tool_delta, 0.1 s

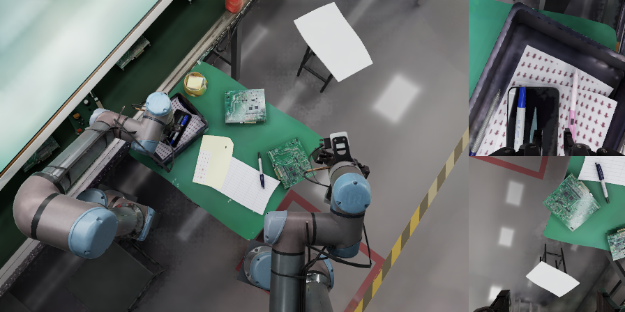R 304 1045 224, 17 87 46, -93 0 35, 88. L -255 1392 416, -9 99 6, -91 -11 41, 25. Camera 1467, 1 98 21, 100 -1 0

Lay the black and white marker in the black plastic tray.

L465426488504499484499
